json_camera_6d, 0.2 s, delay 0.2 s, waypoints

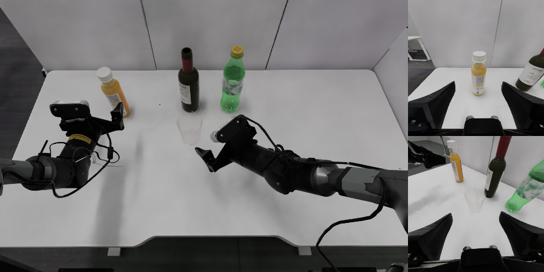R 27 7 641, -58 -27 77, 73 -60 34, 98. L -272 -76 659, 0 -68 73, 100 0 0, 98. Camera 683, 0 -50 -87
{"right": {"position": [0.027, 0.007, 0.641], "rotation": [-0.368, -0.753, -0.546, 0.726, -0.600, 0.338], "gripper": 0.098}, "left": {"position": [-0.272, -0.076, 0.659], "rotation": [-0.002, -0.735, -0.678, 1.000, 0.000, -0.003], "gripper": 0.098}}

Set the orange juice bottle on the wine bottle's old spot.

{"right": {"position": [0.027, 0.007, 0.641], "rotation": [-0.361, -0.750, -0.554, 0.726, -0.599, 0.339], "gripper": 0.099}, "left": {"position": [-0.271, -0.078, 0.656], "rotation": [0.005, -0.736, -0.676, 1.000, 0.013, -0.006], "gripper": 0.099}}
